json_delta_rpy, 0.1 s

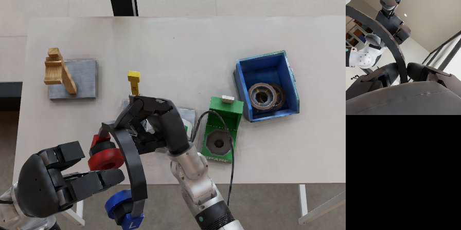R 289 84 276, -33 84 43, 76 -3 65, 9, tips -23 79 126, -23 96 123, -56 47 56. L 201 88 313, 27 -89 -36, -14 -41 90, 45, tips 13 51 126, 12 104 132, 44 34 51. Camera 39 1 1029, 34 -1 -94, -3 -100 0

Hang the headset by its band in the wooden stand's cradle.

{"right": {"grip": 0.00}, "left": {"position": {"x": 0.7, "y": 0.2, "z": -0.1}, "grip": 0.44}}
